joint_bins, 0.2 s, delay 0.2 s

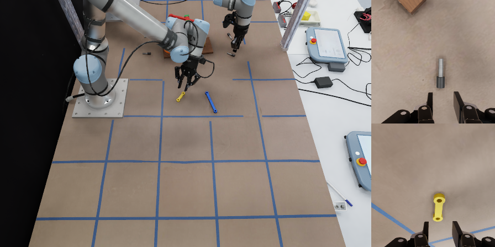R joints 93 -73 117 -114 -118 -52, 418 -349 57, -30 -48 -82, 85 -52 0, 35. L joints -113 -146 -47 -77 90 -169, 717 -76 62, 0 0 -100, 57 82 0, 29. Camera 426 -1138 1018, 0 51 -86, 100 -1 0

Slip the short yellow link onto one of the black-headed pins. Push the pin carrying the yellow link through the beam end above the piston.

127 129 130 124 128 127 97 128 127 127 131 128 128 85
